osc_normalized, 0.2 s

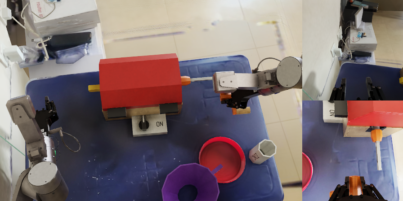R 481 -242 90, 19 42 -89, 98 -9 16, 22. L 506 260 146, 89 16 -43, 18 -98 0, 41. Camera 153 12 988, 36 -5 -93, -14 -99 0

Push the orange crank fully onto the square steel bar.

[0.091, -0.049, -0.007, 0.013, -0.001, 0.035, 0.81, 0.000, 0.000, 0.000, 0.000, 0.000, 0.000, -0.20]
